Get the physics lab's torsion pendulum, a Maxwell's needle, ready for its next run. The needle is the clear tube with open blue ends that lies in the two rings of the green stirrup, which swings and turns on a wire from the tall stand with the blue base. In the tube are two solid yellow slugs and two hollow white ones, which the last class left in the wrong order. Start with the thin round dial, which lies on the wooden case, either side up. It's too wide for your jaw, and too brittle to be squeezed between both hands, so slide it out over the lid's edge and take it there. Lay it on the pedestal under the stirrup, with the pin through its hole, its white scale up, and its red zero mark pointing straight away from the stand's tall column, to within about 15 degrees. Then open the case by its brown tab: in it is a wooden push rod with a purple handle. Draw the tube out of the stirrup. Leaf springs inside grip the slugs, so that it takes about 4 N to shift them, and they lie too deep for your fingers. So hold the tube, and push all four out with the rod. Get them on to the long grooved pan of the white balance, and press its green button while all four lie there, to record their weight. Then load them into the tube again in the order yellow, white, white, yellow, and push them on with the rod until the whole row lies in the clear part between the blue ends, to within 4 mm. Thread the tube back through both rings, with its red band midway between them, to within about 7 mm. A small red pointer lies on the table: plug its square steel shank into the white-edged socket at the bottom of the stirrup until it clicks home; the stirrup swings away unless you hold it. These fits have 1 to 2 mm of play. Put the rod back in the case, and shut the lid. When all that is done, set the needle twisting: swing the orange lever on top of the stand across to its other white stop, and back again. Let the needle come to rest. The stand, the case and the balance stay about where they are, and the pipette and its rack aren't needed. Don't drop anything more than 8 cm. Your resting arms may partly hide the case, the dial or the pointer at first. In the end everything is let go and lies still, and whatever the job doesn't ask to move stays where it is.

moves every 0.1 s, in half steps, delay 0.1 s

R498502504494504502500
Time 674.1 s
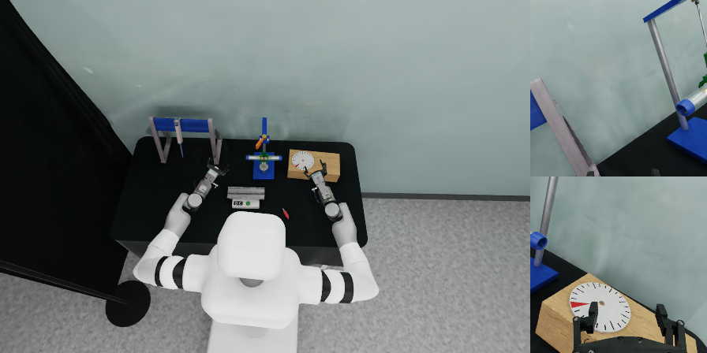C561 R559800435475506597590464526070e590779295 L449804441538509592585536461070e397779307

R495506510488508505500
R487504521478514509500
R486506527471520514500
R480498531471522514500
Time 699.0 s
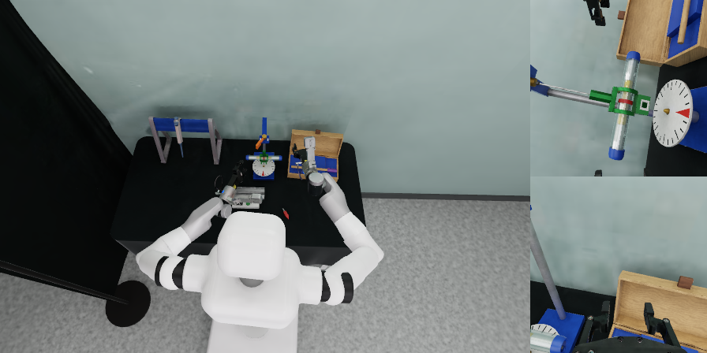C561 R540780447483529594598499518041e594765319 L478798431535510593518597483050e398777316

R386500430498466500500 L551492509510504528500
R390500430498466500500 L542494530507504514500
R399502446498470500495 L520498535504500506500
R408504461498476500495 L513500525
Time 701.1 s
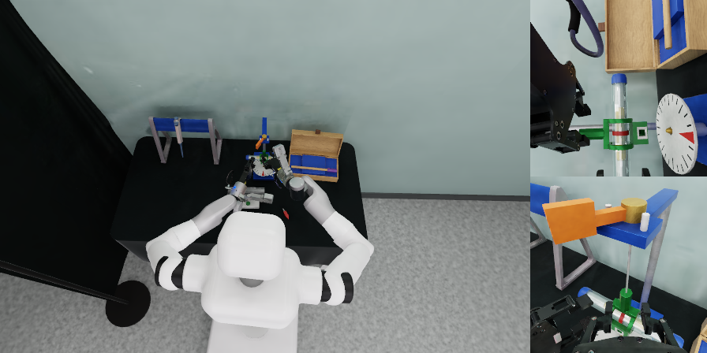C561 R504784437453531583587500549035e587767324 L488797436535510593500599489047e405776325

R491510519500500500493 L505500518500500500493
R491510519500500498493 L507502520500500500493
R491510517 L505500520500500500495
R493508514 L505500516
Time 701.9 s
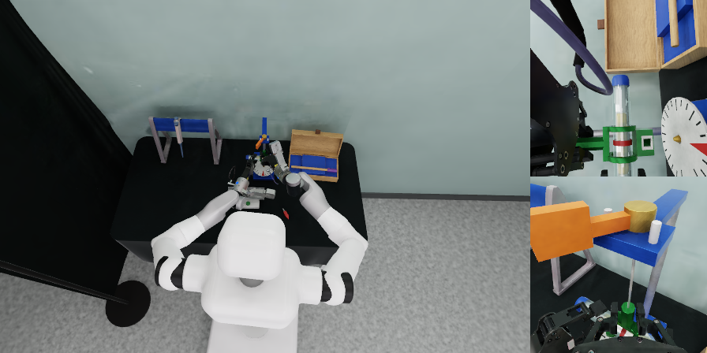C561 R500786443453531583587500549021e582767328 L491797442534510593500599490036e409776328

R500506502498500500489 L500500506500500500491
R500504502498500500490 L500500502500500500491
R500504502500500500484 L500500502500500500483
R502504500500500500485 L500500502500500500487
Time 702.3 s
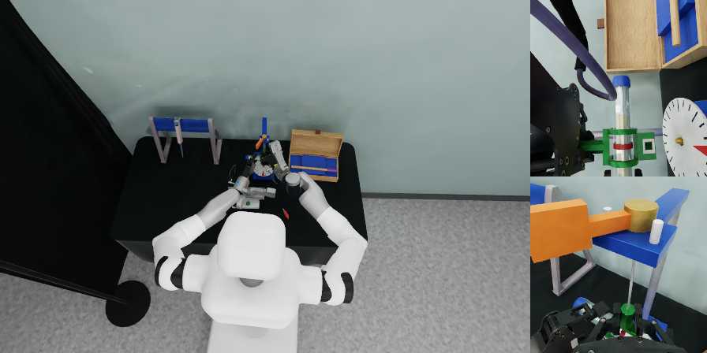C561 R500786443453531583587500549016e582767328 L491797443534510593500599490026e410776329

R502504500500500500485 L500500500500500498492
L500500500500500498492
L500500500500500500492
L500500500500500500484
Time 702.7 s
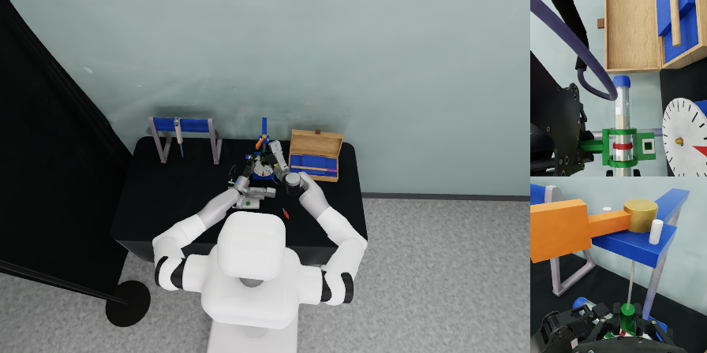C561 R500786443453531583587500549016e582767328 L491797443535510593500599490024e410776329

hold
hold
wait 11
L490500501
L480500499
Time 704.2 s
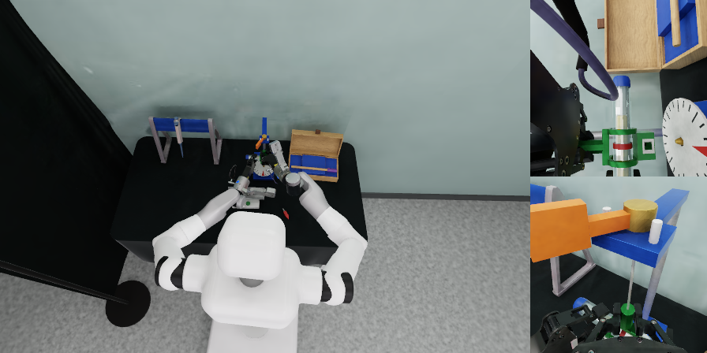C561 R500786443453531583587500549016e582767328 L491797443535510593500599490024e410776329

L460498500
L446498501
L438498502
L438498500
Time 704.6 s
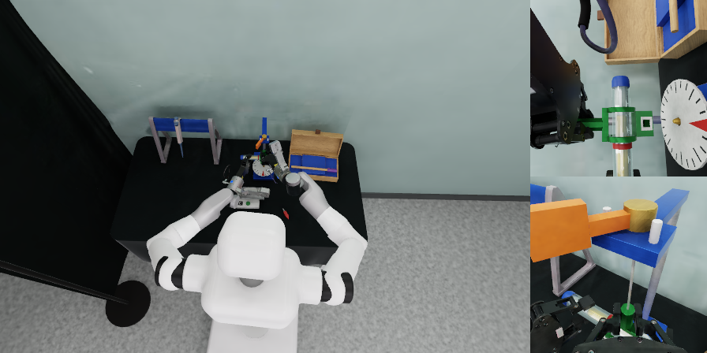C561 R500786443453531583587500550016e582767328 L483797443535510593500599489024e405775327

L440498499
L444498501
L462498500
L468496502
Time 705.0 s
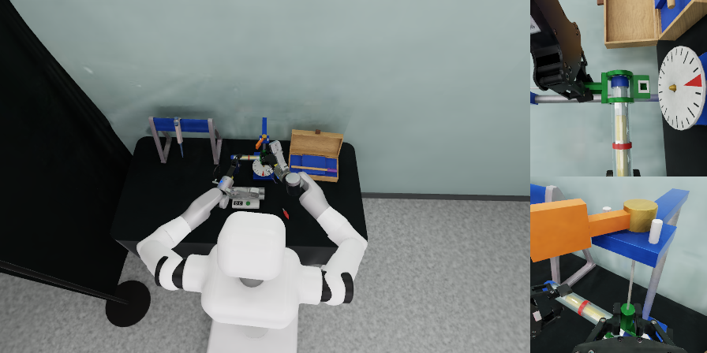C561 R500786443453530583587500550016e582767328 L472797443535510593500599489024e398773324

L472496500
L472496502
L478496501
L480496501
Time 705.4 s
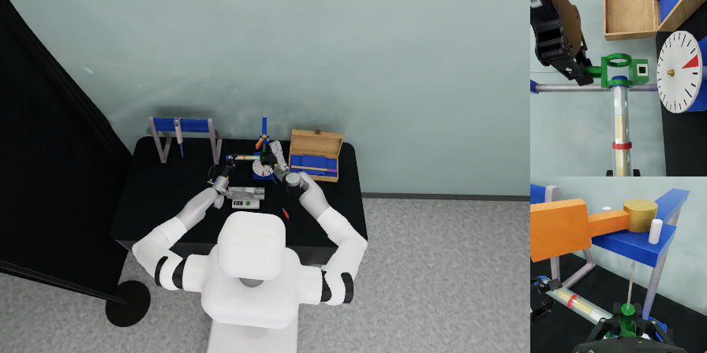C561 R500786443453530583587500550016e582767328 L467797443535510593500599489024e395771322

L486496501
L488496501
L488494501
L484494501
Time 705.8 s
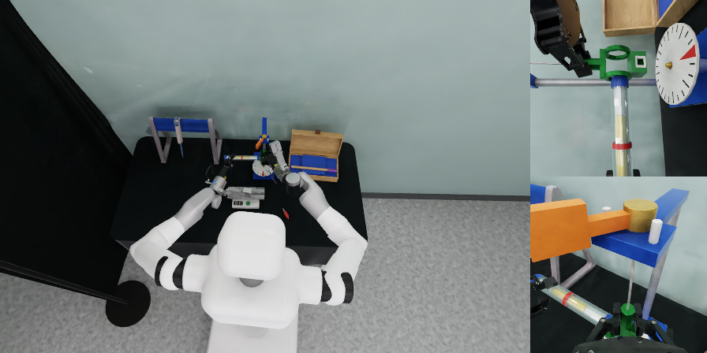C561 R500786443453530583587500550016e582767328 L465798443535510593500599489024e394771321

L488494501
L494494500
L498492502
L498492502
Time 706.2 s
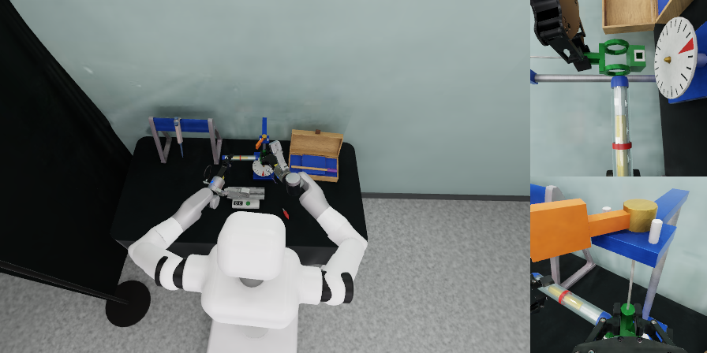C561 R500786443453530583587500550016e582767328 L463798443535510593500599489024e393770321

L498492502
L498492502
L500494502
L500496500
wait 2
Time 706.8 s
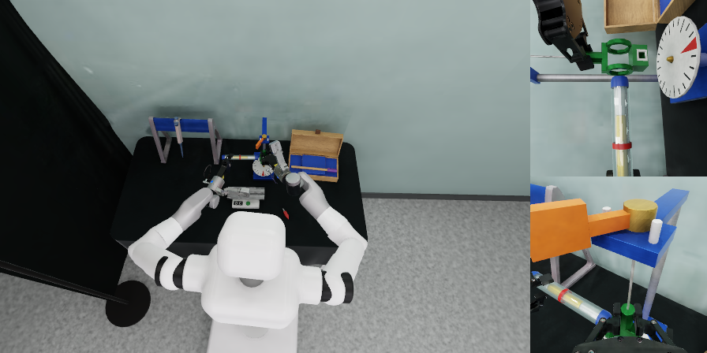C561 R500786443453530583587500550016e582767328 L463797443535510593500599489024e393770321

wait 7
R500502500498500500514 L500500498
R500502500498500500507 L500500494
R505496490500500500517 L499502474
R505482482502500500511 L495504454
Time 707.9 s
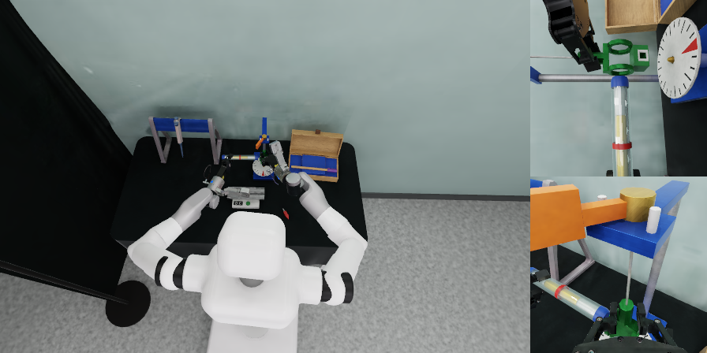C561 R501788443453532582587500549025e583767327 L463797442534509593500599490024e392770320

R530480466502498494508 L501508440496502498490
R554478457501494490500 L506510434492502494490
R590492467501488476500 L527512440483506485490
R611504480502482462500 L543518447475508479490
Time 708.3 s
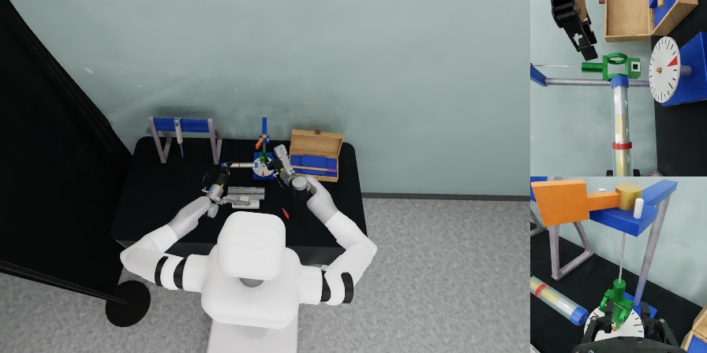C561 R509787436453536581585494552034e591764323 L463798431536512593504599485024e387769314

R626506491503480456500 L553516453471508476490
R626506491501480456500 L555516453470510474490
R630510491501482456500 L558514455470510472490
R632510493501482456500 L558516455470508474490
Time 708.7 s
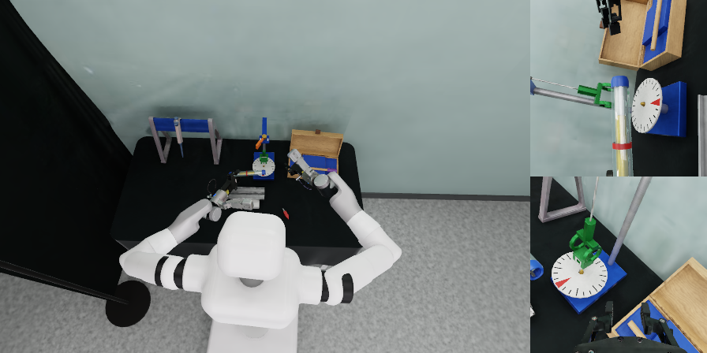C561 R534791432455551573570470564034e605752317 L473802421544524586520591464024e387770311

R630510493501480456500 L560514455470510474490
R628508493501480454500 L559514453470510472490
R628508493501480454500 L548518461475508475490
R626508493501480456500 L544524465479506479490
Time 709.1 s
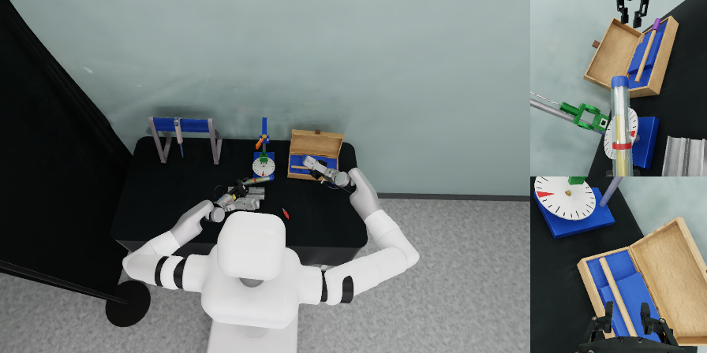C561 R560796429463565567546450574034e613741312 L484805412555532577534576445024e389772309

R628510493502482458500 L525536481487504489490
R626512493502480458500 L512544491494502496490
R600522502502484464500 L502538498
R573532512501490474500 L504524496
